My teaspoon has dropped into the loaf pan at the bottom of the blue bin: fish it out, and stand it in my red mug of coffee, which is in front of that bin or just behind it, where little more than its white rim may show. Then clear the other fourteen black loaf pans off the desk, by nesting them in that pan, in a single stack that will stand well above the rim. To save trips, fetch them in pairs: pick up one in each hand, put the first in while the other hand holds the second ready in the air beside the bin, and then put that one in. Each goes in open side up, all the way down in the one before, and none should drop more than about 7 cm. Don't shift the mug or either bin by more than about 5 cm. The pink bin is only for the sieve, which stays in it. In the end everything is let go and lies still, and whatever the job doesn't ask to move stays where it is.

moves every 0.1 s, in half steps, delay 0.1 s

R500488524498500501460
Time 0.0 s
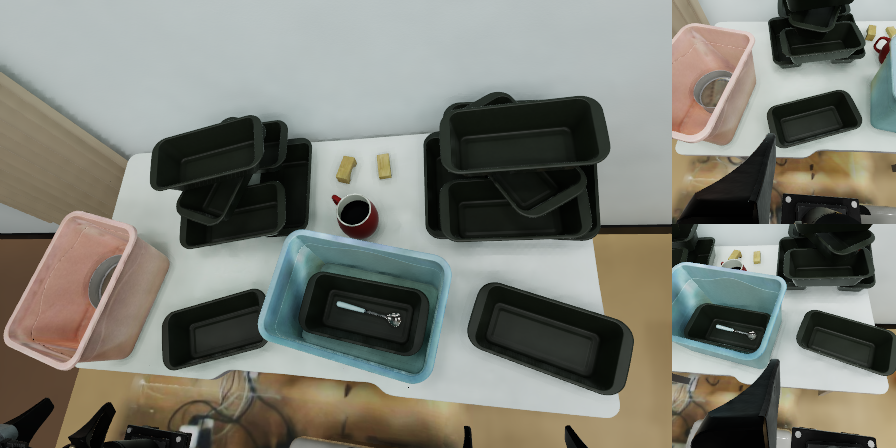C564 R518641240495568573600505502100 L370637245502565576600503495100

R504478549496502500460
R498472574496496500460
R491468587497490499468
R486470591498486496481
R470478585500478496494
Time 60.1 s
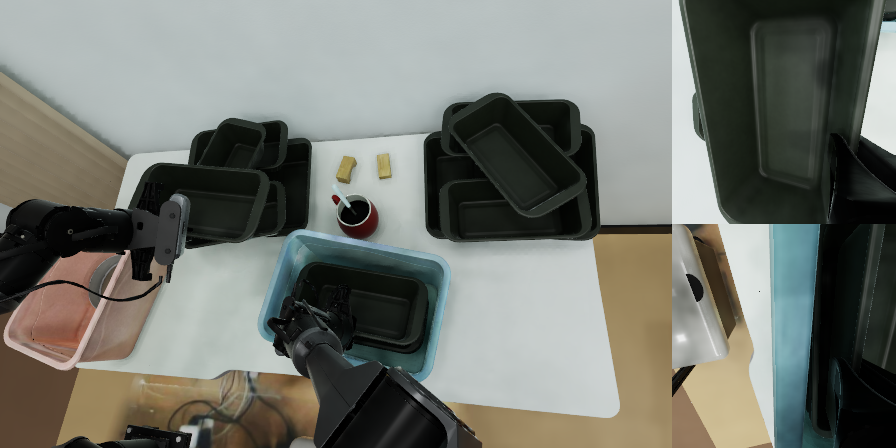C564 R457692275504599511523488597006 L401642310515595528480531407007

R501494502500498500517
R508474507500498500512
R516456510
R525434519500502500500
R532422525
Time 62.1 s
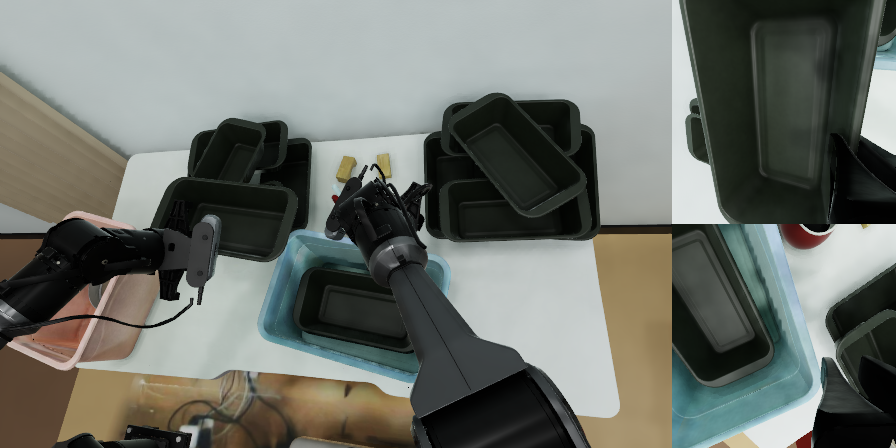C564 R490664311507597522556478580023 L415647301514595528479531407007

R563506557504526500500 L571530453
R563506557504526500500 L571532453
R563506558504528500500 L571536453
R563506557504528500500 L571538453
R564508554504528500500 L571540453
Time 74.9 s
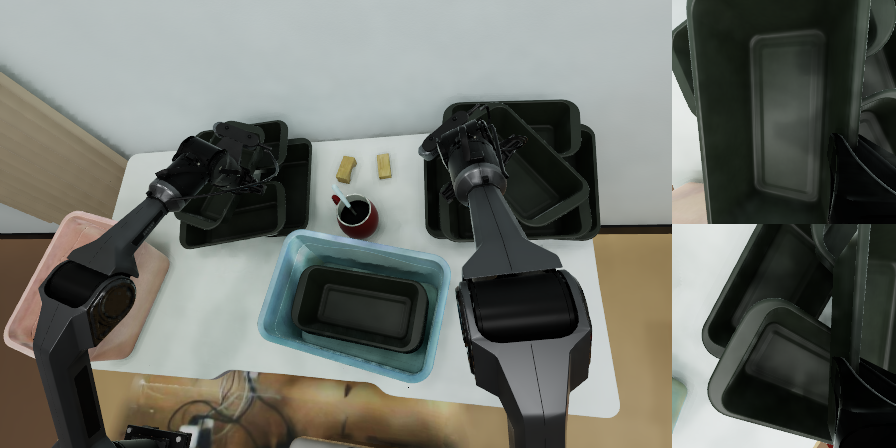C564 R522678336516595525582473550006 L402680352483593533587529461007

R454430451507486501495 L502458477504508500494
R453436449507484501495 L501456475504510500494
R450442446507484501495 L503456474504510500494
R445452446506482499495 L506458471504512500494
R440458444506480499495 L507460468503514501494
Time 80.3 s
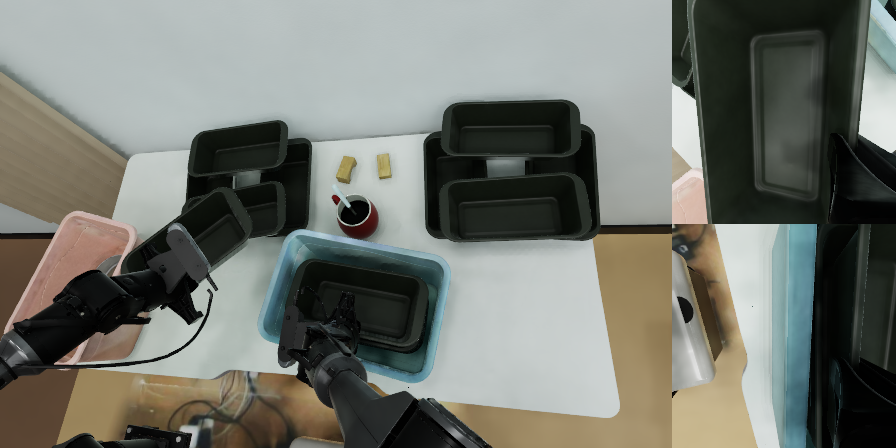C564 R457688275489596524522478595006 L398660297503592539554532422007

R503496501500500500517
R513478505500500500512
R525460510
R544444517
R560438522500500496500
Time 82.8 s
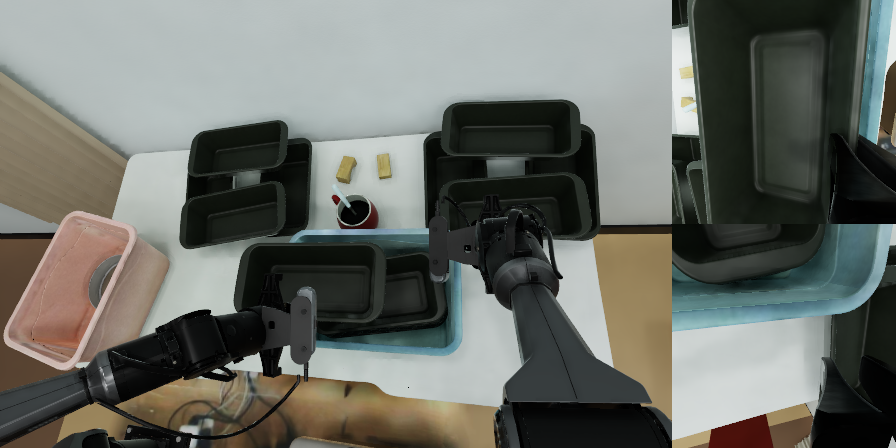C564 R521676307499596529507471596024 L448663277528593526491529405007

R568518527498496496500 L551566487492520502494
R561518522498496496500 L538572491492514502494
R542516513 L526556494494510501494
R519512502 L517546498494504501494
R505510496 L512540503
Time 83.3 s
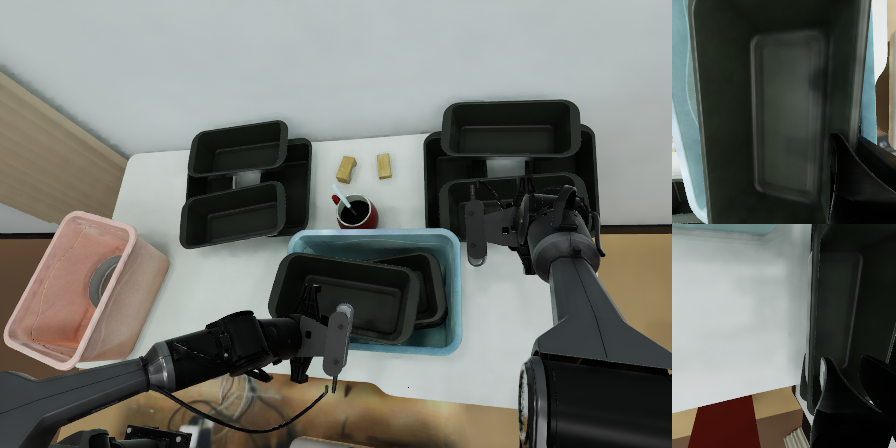C564 R534678314501595530503470595024 L456675274529594517480523405007

R498510492 L507538505496500500494
R497510490 L503536507
R497510490 L501532506
R498508492 L497534504495498503494
R498508492 L493536503493496503494
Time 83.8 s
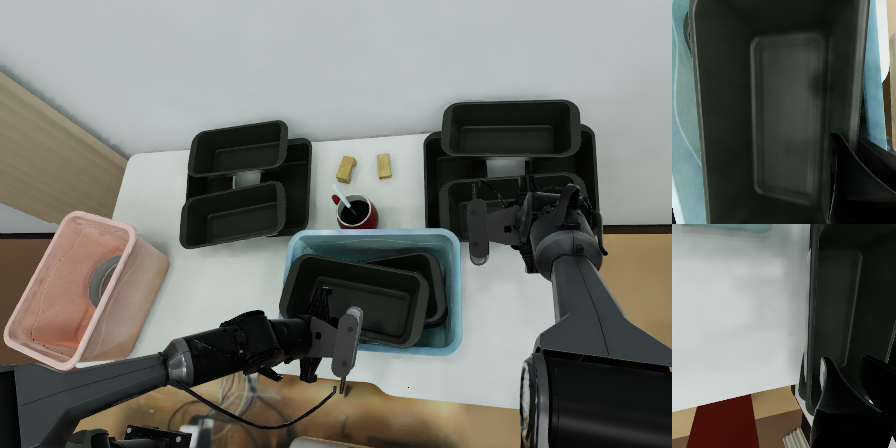C564 R534679314501595530503470595024 L459679274531594516477524406007

R498506492 L487542502492496506494
R497504495 L485546501493496508494
R497504495 L481548498491496509494
R498502496 L478546495490494511494
L475546494490494511494
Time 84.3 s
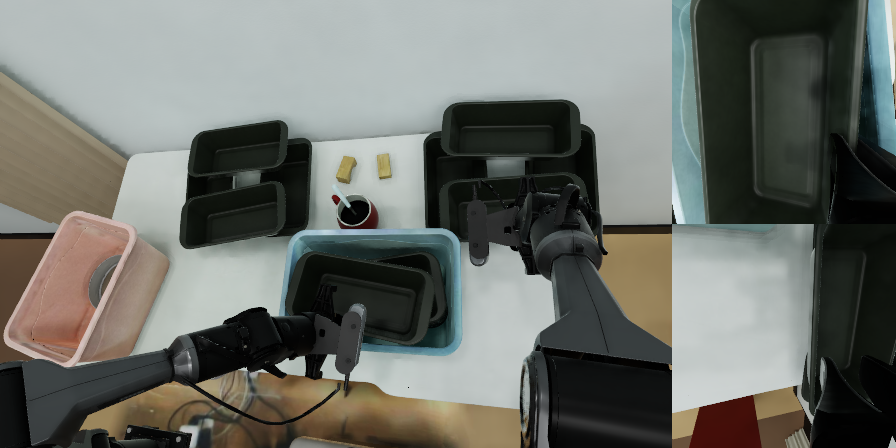C564 R534679313501596529503471596024 L461680275535592516477525406007

L472546493491494513494
L472544491491494513494
L472544491489494514494
L472544491489494514494
L472542491491496513494
L469542491491496513494
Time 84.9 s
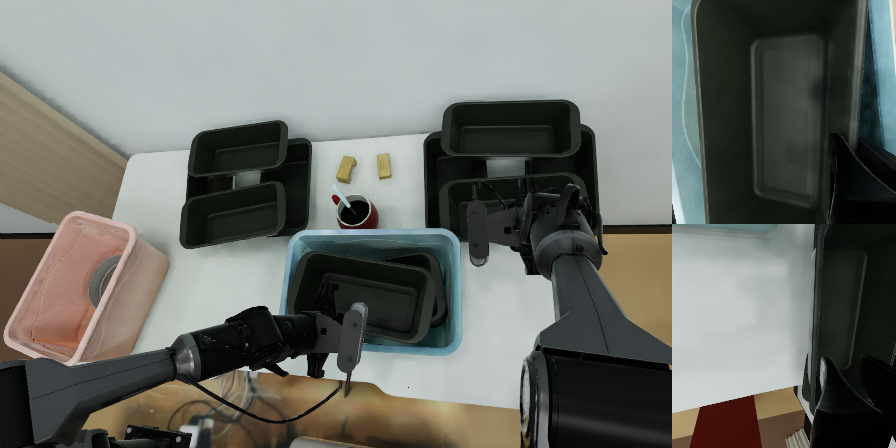C564 R534679313501596529503471596023 L462680275535592516478525406007

L469542491491496513494
L469542491491496513494
L469542491491496513494
L469540491491496513532
L467538491491496513532
L462514498493496512522
L462480500494498510500
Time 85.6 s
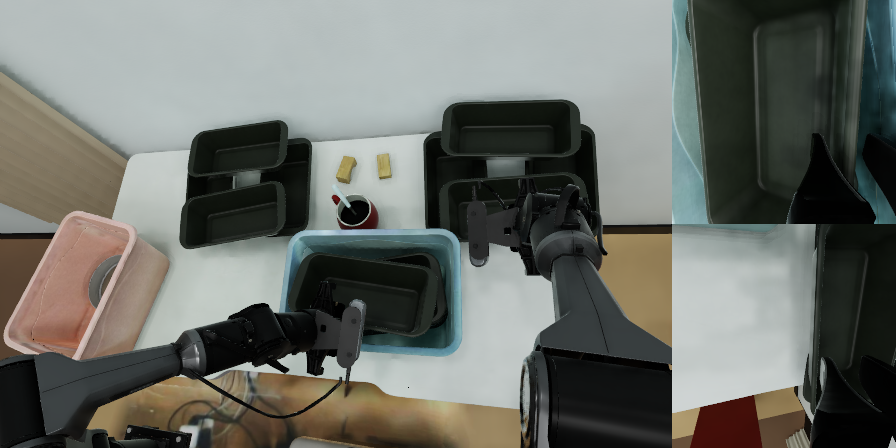C564 R534679313501596529503471596023 L459683277532593516480523405037

L443448512495498509500
L430422529499496507500
L430422543503494505500
L433432550506492504500
L438444545506492504500
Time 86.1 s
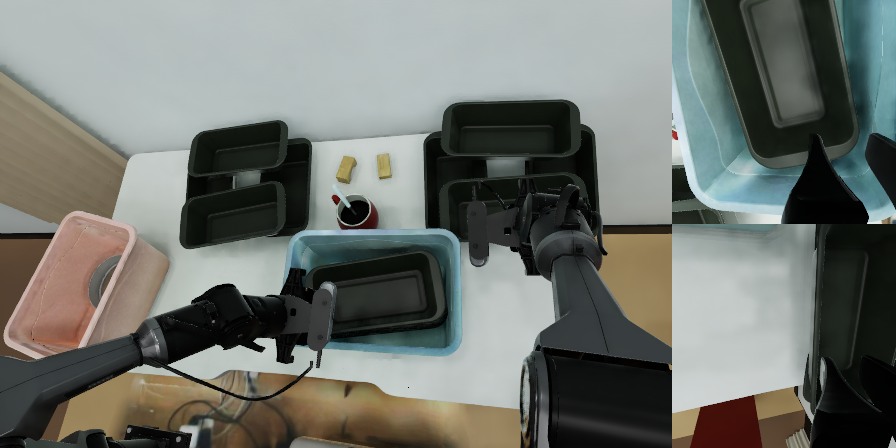C564 R534679313501596529503471596023 L447675281526596514484519403037

L434456547507490505500
L430466549507490505500
L429474552508488507500
L428480552508488507500
L428484552509488509500
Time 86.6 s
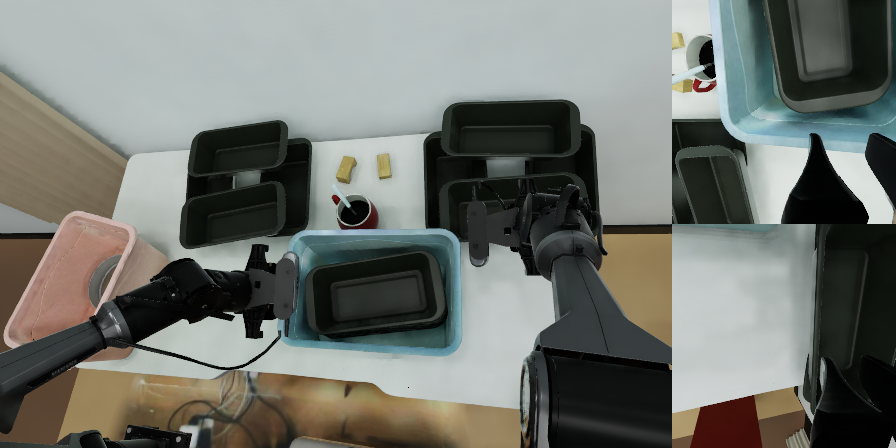C564 R534679313501596529503471596023 L434670291520596518493520402037

L428486552509488509500
L428490552510490506500
L428494552510490506500
L429496552510492506500
L433498554509492505500
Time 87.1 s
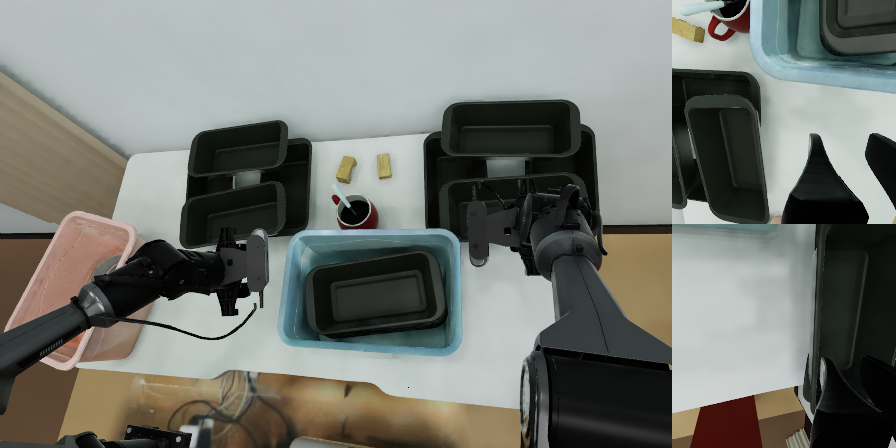C564 R534679313501596529503471596023 L418670301513597523502523403037

L432504557509494505500
L434510556509496505500
L436514557509498505500
L438514556508498503500
L445512553508498503500
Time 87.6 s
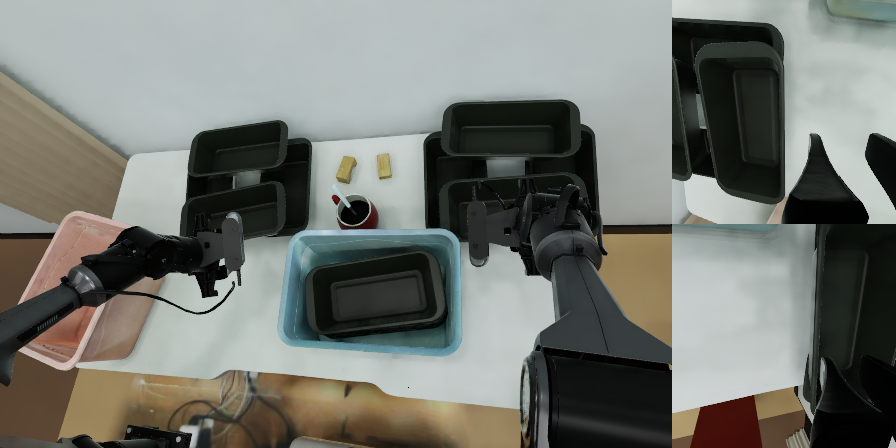C564 R534679313501596529503471596023 L404675310507596525508525403037

L462504545509500500500
L473500540508500498500
L477500535506500499500
L478500533506500499500
L482498531506502499500
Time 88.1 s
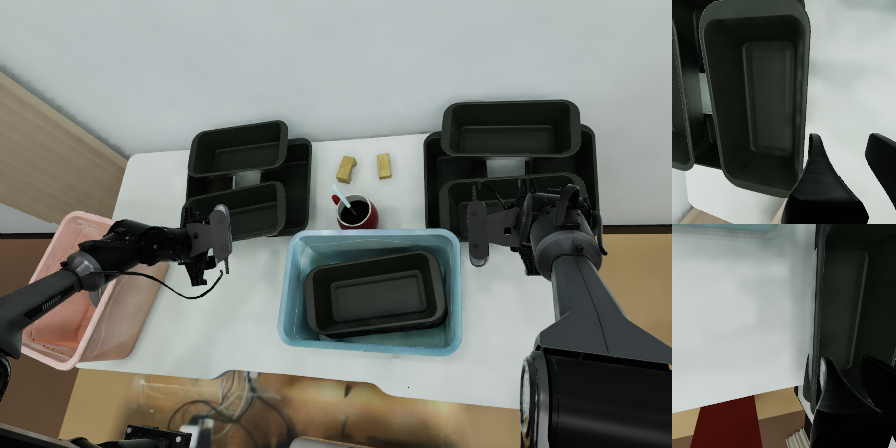C564 R534679313501596529503471596023 L394679316506596526509525404037

L486494527506502499500
L490492525506502499500
L492492524506500499500
L490494525506500499500
L490494525508500498500
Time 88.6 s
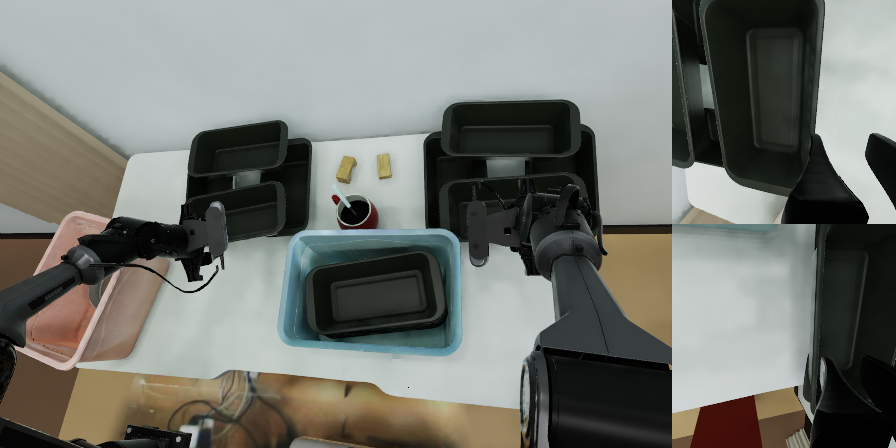C564 R534679313501596529503471596023 L391681319505596526509525404037

L492492521508502498500
L497488517506502499500
L501486515
L502486513
L502486513
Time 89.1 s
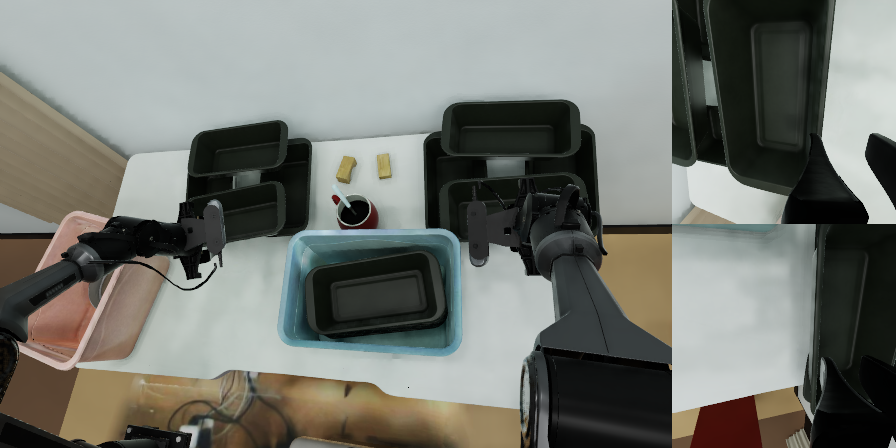C564 R534679313501596529503471596023 L390681320506596527509527404037

L503488510
L502488508
L501492506
L500494504
L501494502
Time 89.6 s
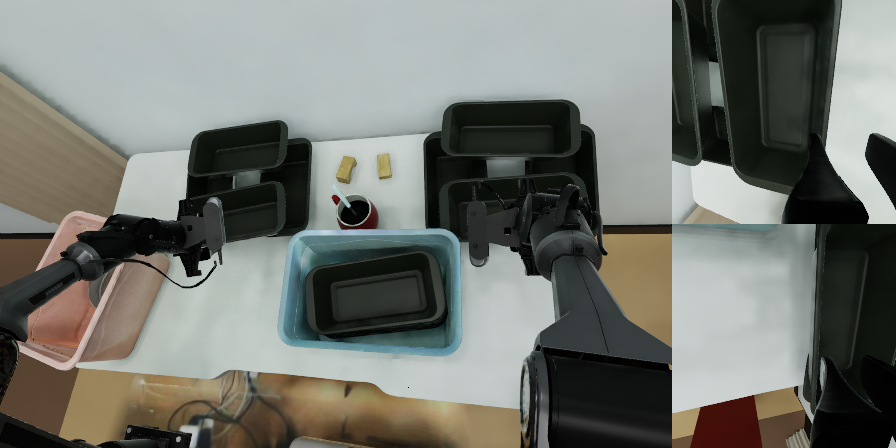C564 R534679313501596529503471596023 L390681321506596528509528404037

L500496500
hold
hold
hold
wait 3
R496526500500498500515 L503526505
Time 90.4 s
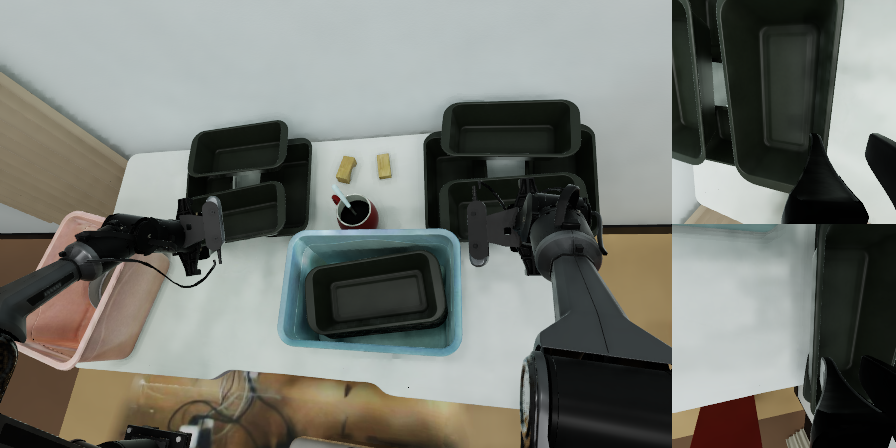C564 R534679313501596529503471596023 L390680322506596529509528405037

R491548500500498500515 L505546511
R492546502500498500507 L505546511
R494544510 L506548513
R496538515 L506542517
R499536516 L506542517
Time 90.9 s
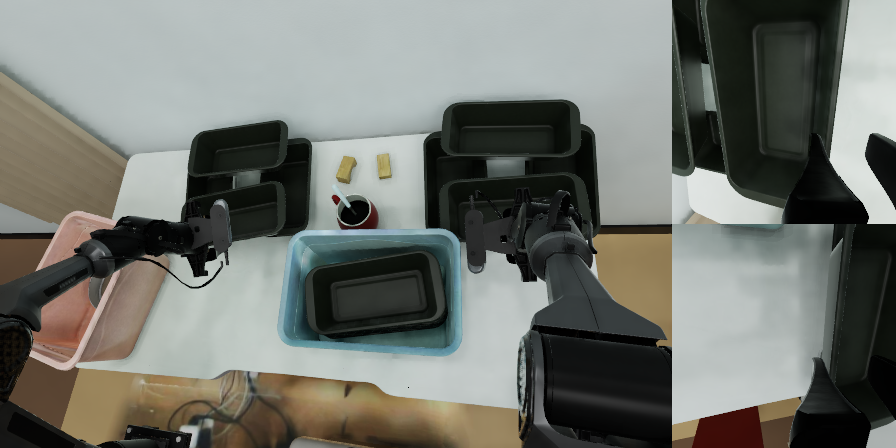C564 R533687312501596527503473596037 L391687323506596528509528404037

R499528516 L505536515
R499522516 L504530513
R497516517 L503526512503502501500
R497514517 L503524512
R498512519 L503524512
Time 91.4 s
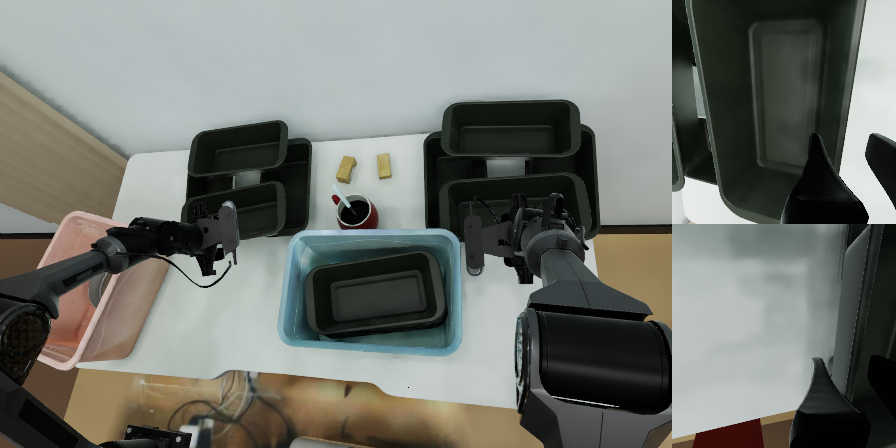C564 R533694313500597526503474597037 L391693325506596528509528404037

R501512520 L503524512
R501510520506500499500 L503522510
R500502518506500499500 L502516508
R500498518506500499500 L501510506
R499496516 L502508504
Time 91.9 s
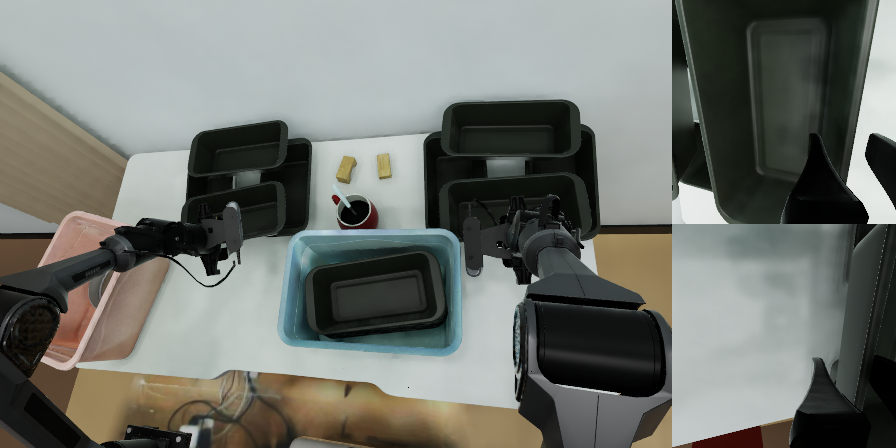C564 R533697313500596526503474596037 L391695326506596528509528404037

R501496515 L502508504
R501494515 L502508504
R500494513 L501506502
R499496512 L501504502
R500498509
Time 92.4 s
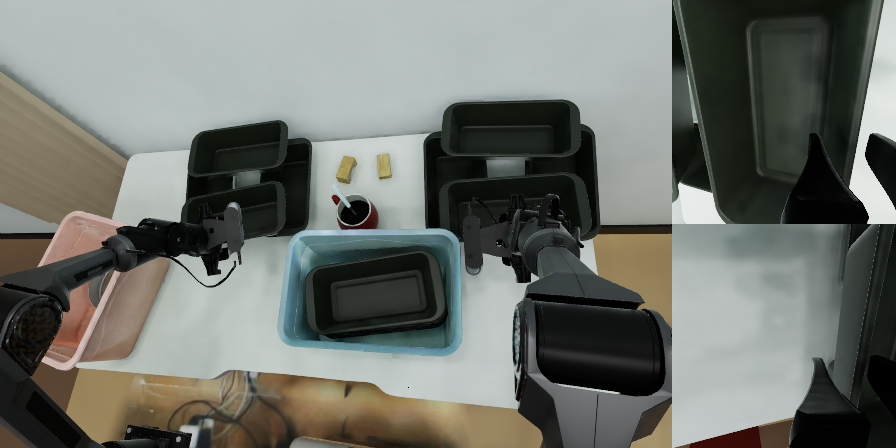C564 R533696315501596528503472596037 L391696326506596529509528405037

R500498504
hold
hold
hold
R500500500500500500463 L500500500500500500463
R500500500500500500463 L500500500500500500463
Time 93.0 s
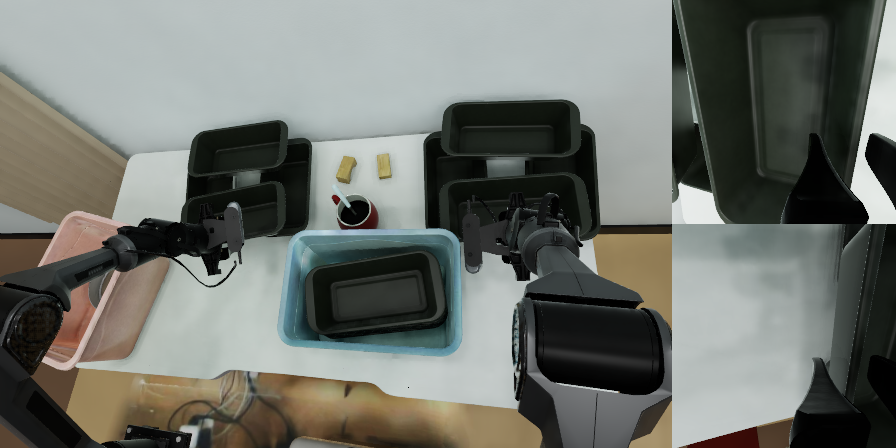C564 R533696315501596529503471596023 L391696326506595529509529405022

R500500500500500500478 L500500500500500500478
R499500498500500500494 L500500500500500500493
R498504492496500500495 L501500497499500498493
R498504492496500500495 L501500497499500498493
R506478499 L500494496
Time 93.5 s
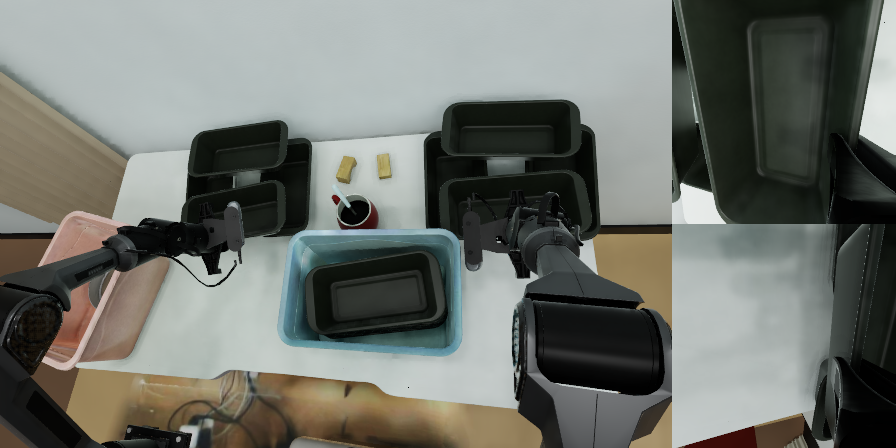C564 R533696316501595530503470595007 L391696327506595530509529405007

R514450506 L499488494498498501493
R517424507 L497480490
R519402516 L498474487498496501493
R520388524510500497495 L498468487500496500493
R518410523510502497495 L502468495
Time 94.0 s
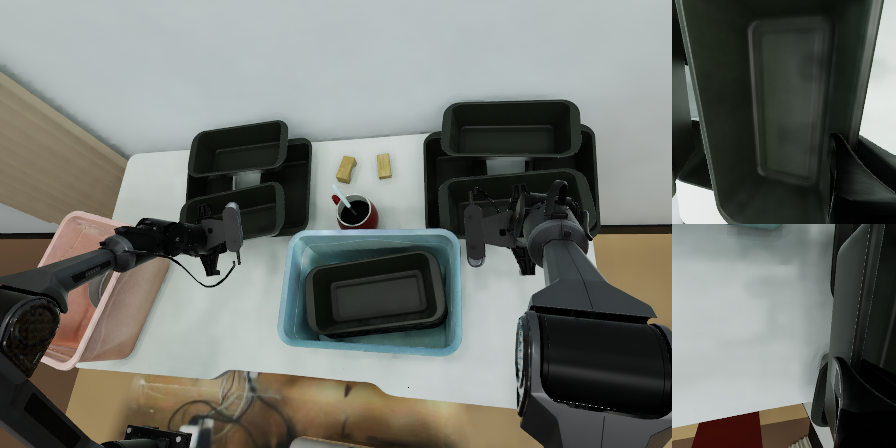C564 R533688315499597524502476597006 L391695325505596528510527404007

R506414513508502498495 L503462496504496498493
R495410503508502498495 L502456495504496500493
R486398498508500498495 L501450493504494500493
R489414505510500497495 L502460495
R474424497510500497495 L502460495504496498493
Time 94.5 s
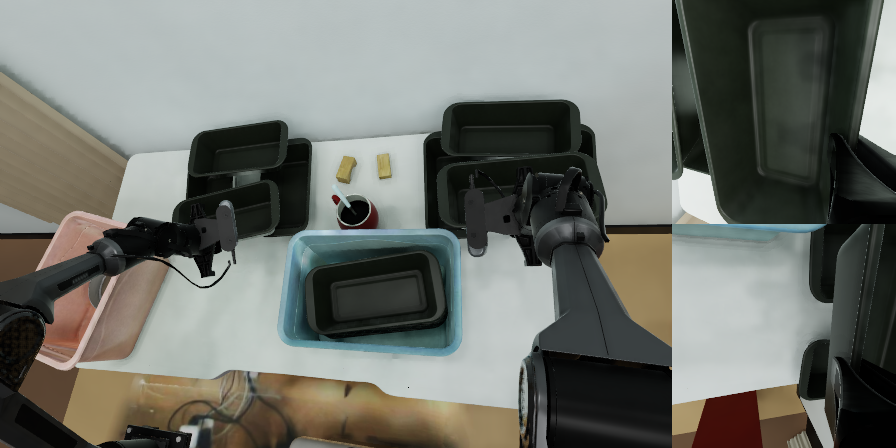C564 R532672314499597525502475597006 L391689323504596529514528405007

R460430486508500498495 L501458493502496499493
R447428477508498498495 L502452490502494499493
R462446481506500499495 L501460493
R457462476506500499495 L503460492504496500493
R446470470506500499495 L502458490504496500493
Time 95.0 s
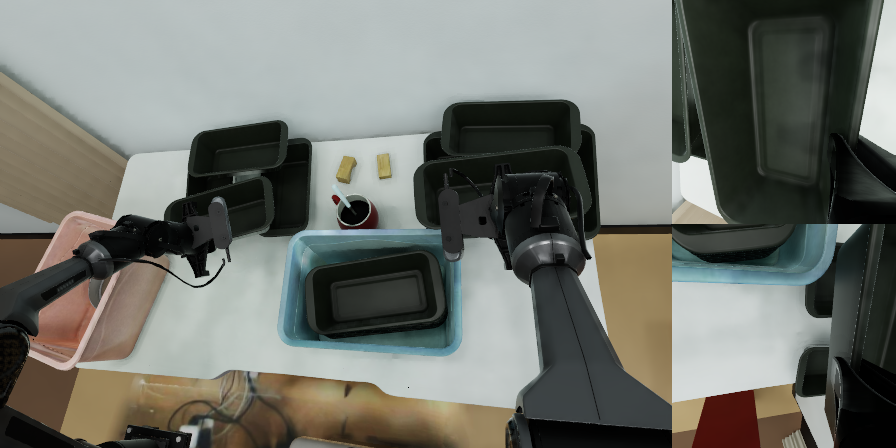C564 R523663310499597526500474597006 L391684321503596528517527405007

R436472464508498498495 L503454488504494500493
R451474477508500498495 L503460492504494500493
R451478477509500500495 L503460492504494500494
R444482476509500500495 L504458489502494499493
R434486469511498499495 L505454487502494499493
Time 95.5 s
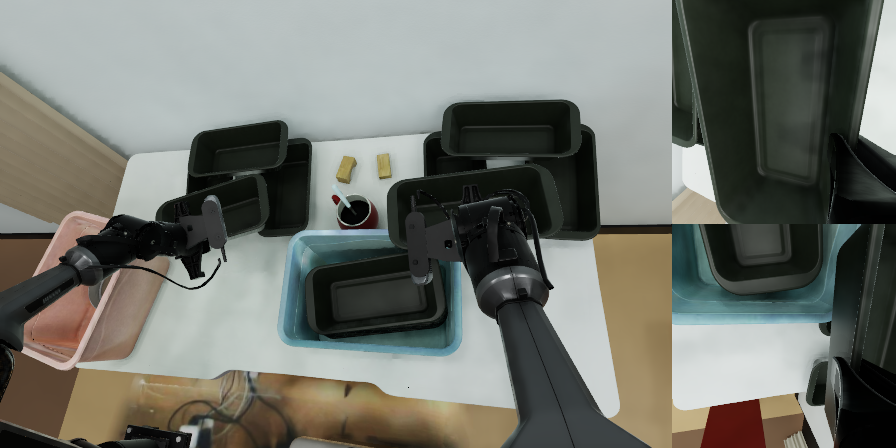C564 R512661302499597525498475597006 L391678319502596529521528406007

R447484481511500499495 L504462489504494500493
R448484483512500501495 L506462490504494500494
R440484480512500503495 L507460488504492500493
R432484473512498503495 L507456483504492500493
R445484482511498504495 L506464486504494498494
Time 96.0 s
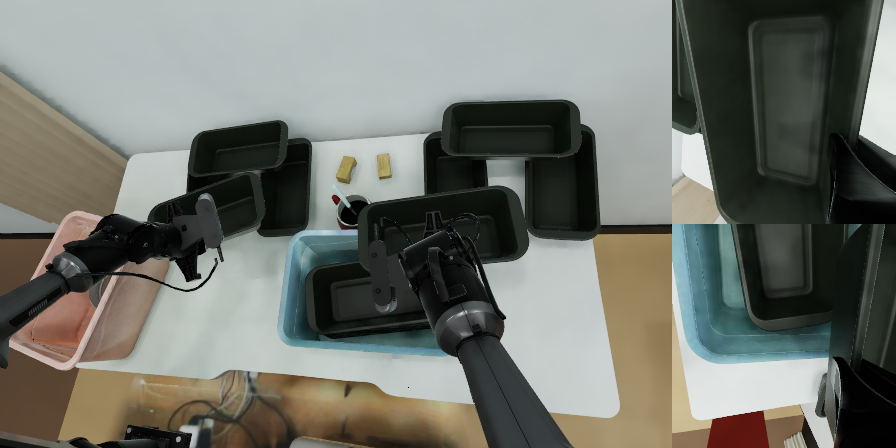C564 R499662294500597525496475597006 L392672317500596529525528407007

R445484482511500504495 L506466486504492498494
R439486478511500504495 L509464482503492501494
R428486470510498502495 L512462479503490501494
R444486480510498502495 L508466485504492500494
R446488479508500503495 L509468482504490500494
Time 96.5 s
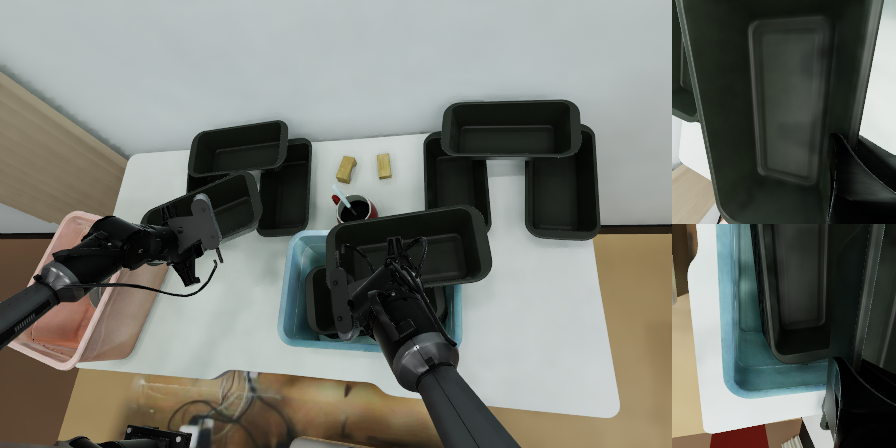C564 R486663287500596527493473596006 L394667313498595530530529409007

R441490473508500503495 L512470479504490500494
R431494467508498503495 L515468475504488500494
R448496474505500502495 L511472481504492498494
R462524485501500502495 L513474481504490498494
R470550492496500500495 L516476477503488501494
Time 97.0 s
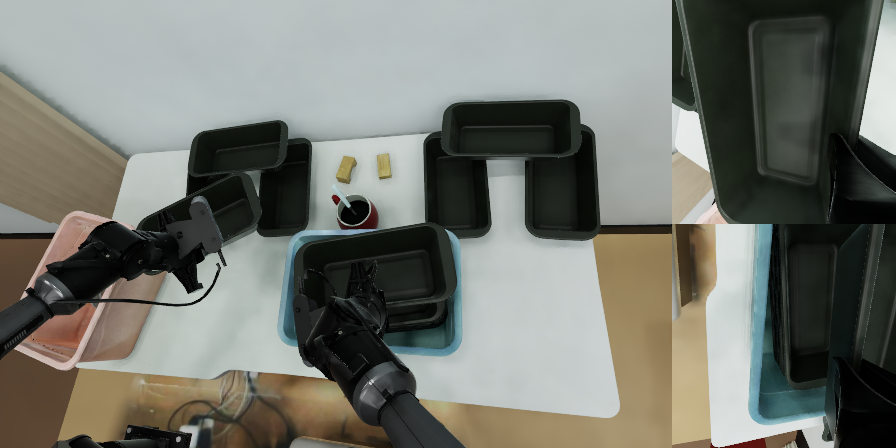C564 R474663280498596529492471595006 L397663309496595530537530412007

R471562496496500500495 L518476473503488501494
R476544500 L513480481504490500494
R483536506500498504495 L510484484504492500494
R487532511500498504495 L507486488504494500494
R493532512 L508486489
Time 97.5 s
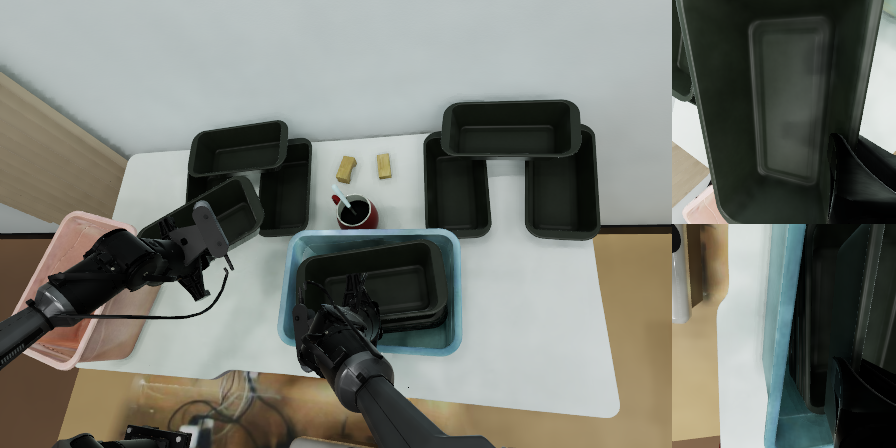C564 R470674278500597524492476597006 L400662305493595530543530415007

R494528512499500503495 L506486490503496501494
R497522512 L504486494
R495516513 L502486495
R494512512502500504495 L503486496504496500494
R494512512 L503486496
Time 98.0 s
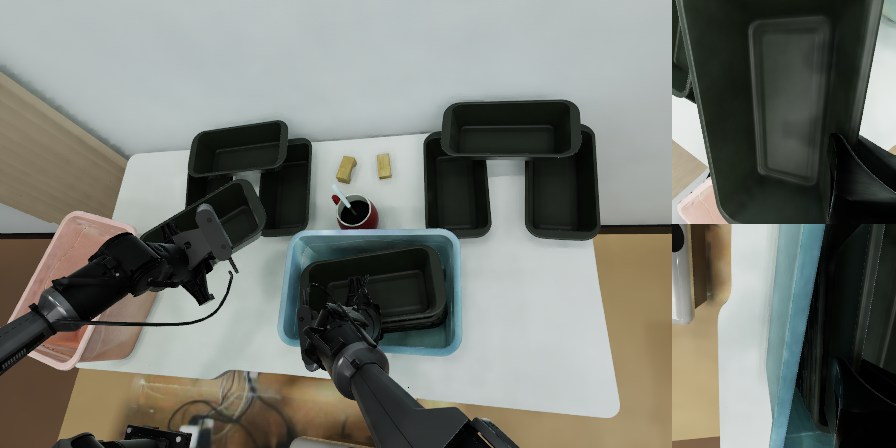C564 R470680278501598521491479597006 L401661303492595530544530416007

R496512511502500504495 L503486496
R496512511 L502486495
R499506512 L500486496
R498500510 L498488496
R496496511 L497488499
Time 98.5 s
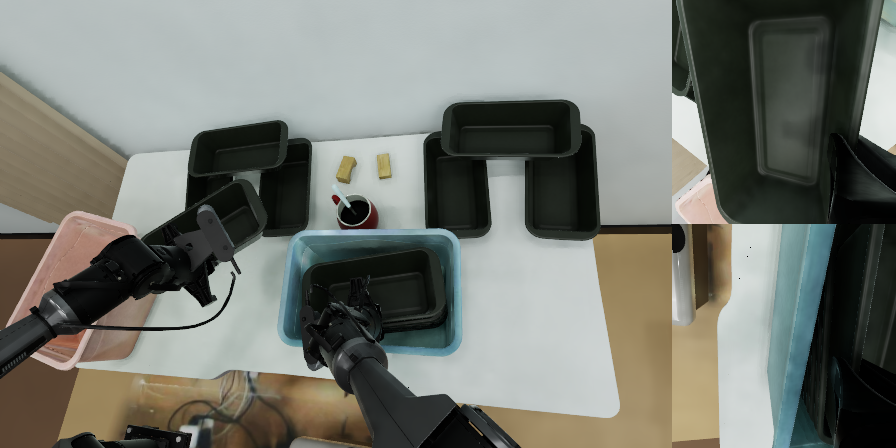C564 R470683278500598520491480598006 L402661303492595531546531417007

R496496511 L497488499
R496496511 L498488501
R496496511 L498488501
R497496508 L498490501
R498496505 L500494500
R499496503
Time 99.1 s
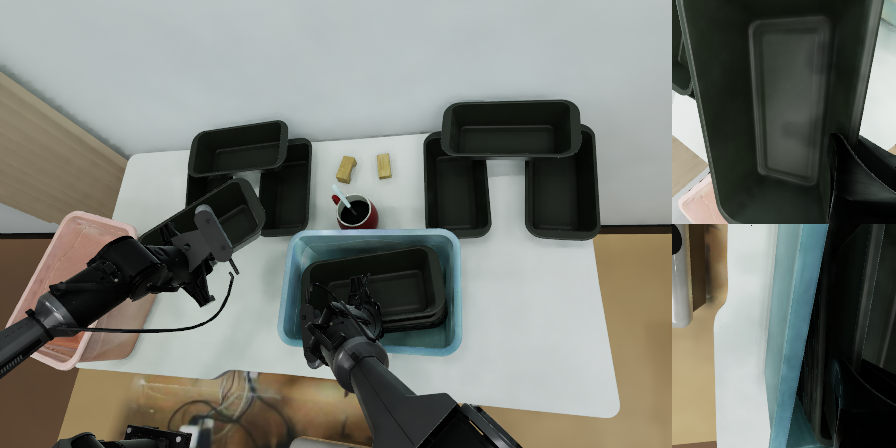C564 R469683279500598521491479597006 L402660303492594532546532417007

R499498503
hold
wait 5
R501498502498500501517
R501498502498500501517
R500498500500500500512
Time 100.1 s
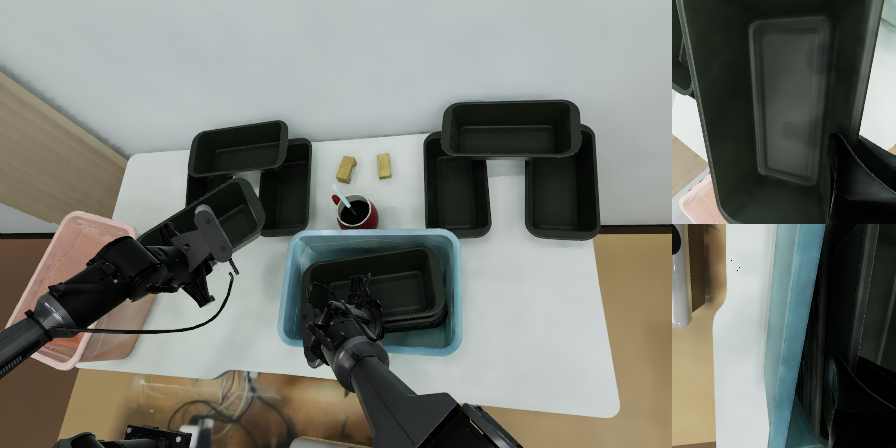C564 R470683279499598522492478597021 L402660302492594532545532417007

hold
R496498497
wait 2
R501470497 L515500495500502500494
R503444496 L533500486499504498494
R519436516 L551502482499508498494
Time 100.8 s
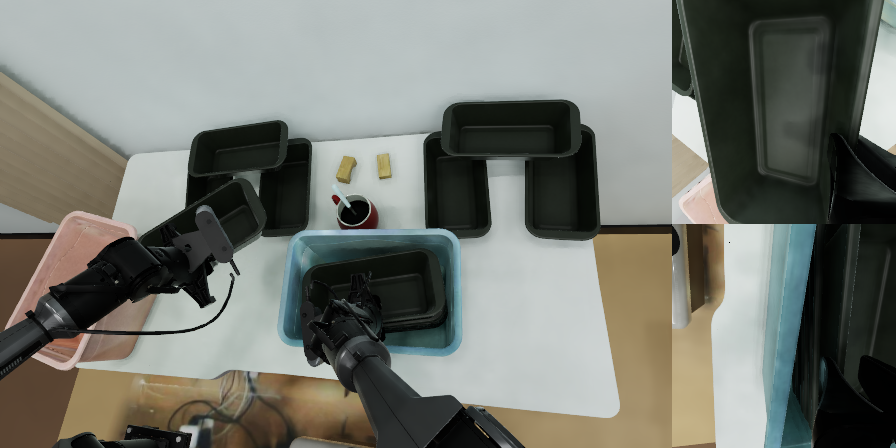C564 R470681280499597522492478597022 L403660302492594532545532417007

R536442534500500500500 L561502480499510498494
R549450547 L567504479500510500494
R541468536 L547508486498508501494
R545482534497504499500 L544508486498506501494
R550492540497506499500 L548508484498508501494
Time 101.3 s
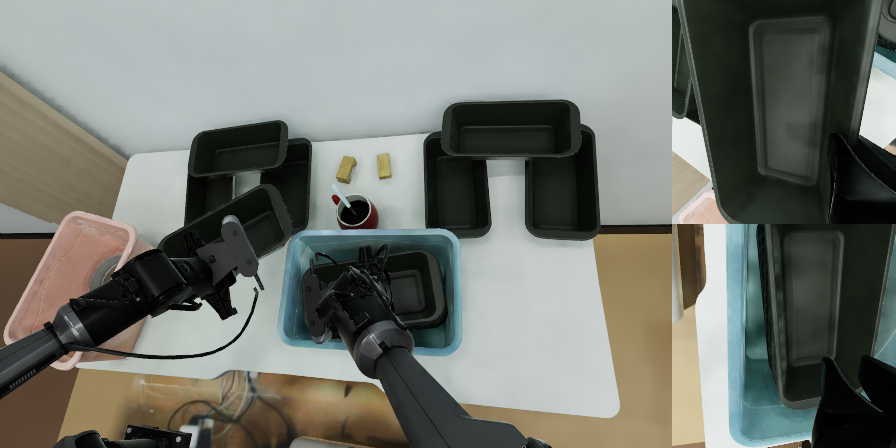C564 R475669287497597524493476597023 L415659298495594533539532414007

R561490553498508501500 L561508480498510501494
R547494537 L548508484498508501494
R547500537498506501500 L548508484499508503494
R551506542496508502500 L551508482499508503494
R559508554497510504500 L561508480499510503494
